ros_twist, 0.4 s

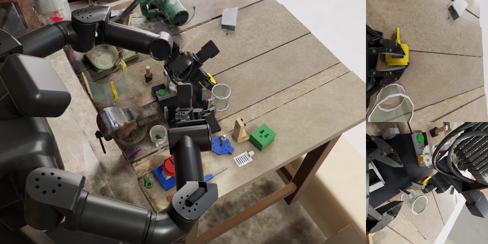R 559 33 68, 58 53 -61, 78 -59 23, 87. L 679 145 18, 57 6 -82, 0 -100 -7, 33. Camera 103 -640 1211, 27 47 -84, 87 -49 0

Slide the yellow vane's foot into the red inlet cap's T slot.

right_twist: {linear: {x: 0.000, y: 0.000, z: 0.000}, angular: {x: 0.00, y: 0.00, z: 0.00}}
right_gripper: {position: 0.088}
left_twist: {linear: {x: 0.000, y: -0.001, z: 0.001}, angular: {x: 0.00, y: 0.00, z: 0.02}}
left_gripper: {position: 0.000}
